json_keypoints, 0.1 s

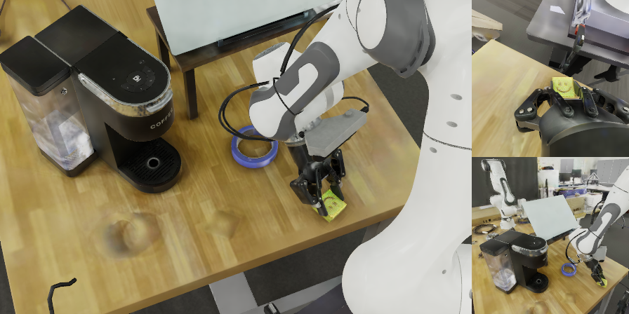R 319 -129 27, -65 -4 -76, -23 96 15, 52. Camera -106 384 1176, 46 -30 -84, -55 -84 0
{"arm": {"points": [397.2, -124.8, 118.3, 327.3, -163.5, 21.8, 310.9, -94.5, 32.6]}}

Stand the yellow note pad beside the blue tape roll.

{"arm": {"points": [392.6, -133.1, 147.1, 329.0, -136.4, 44.2, 318.9, -108.6, 54.4]}}
